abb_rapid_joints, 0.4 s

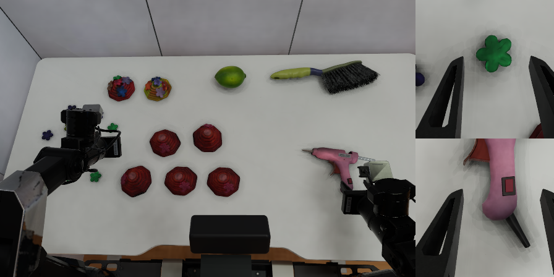R joints 12 62 -18 -3 -6 6, 223 -301 69, 73 3 -68, 4 -100 0, 50. L joints -5 92 -49 10 3 -6, 337 308 61, 55 1 -84, 2 -100 0, 43. Camera -13 -1 846, 42 6 -91, 2 -100 -5
T_ROB_R: MoveAbsJ [11.9,62.5,-18.0,-2.7,-5.7,6.3], vmax, fine, tool0;
T_ROB_R: g_MoveTo 50.2;
T_ROB_L: MoveAbsJ [-4.9,92.5,-48.6,9.9,3.1,-5.9], vmax, fine, tool0;
T_ROB_L: g_MoveTo 42.9;

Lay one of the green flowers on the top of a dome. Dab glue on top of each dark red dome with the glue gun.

T_ROB_R: MoveAbsJ [12.9,65.2,-18.5,-3.2,-6.9,7.5], vmax, fine, tool0;
T_ROB_R: g_MoveTo 50.5;
T_ROB_L: MoveAbsJ [-5.0,95.9,-50.2,10.5,2.9,-6.1], vmax, fine, tool0;
T_ROB_L: g_MoveTo 42.6;
